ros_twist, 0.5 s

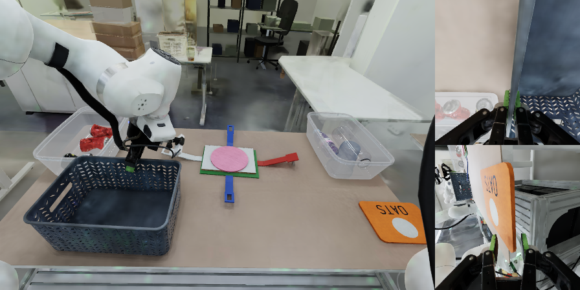R 237 -645 9, 0 91 -42, -1 -42 -91, 40. L 384 251 101, -7 39 -92, -100 0 8, 5. Camera -82 23 555, 79 -4 -61, -1 -100 5

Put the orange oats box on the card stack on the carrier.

right_twist: {linear: {x: 0.000, y: 0.026, z: -0.011}, angular: {x: 0.00, y: 0.00, z: 0.00}}
right_gripper: {position: 0.040}
left_twist: {linear: {x: 0.000, y: 0.000, z: 0.000}, angular: {x: 0.00, y: 0.00, z: 0.00}}
left_gripper: {position: 0.000}
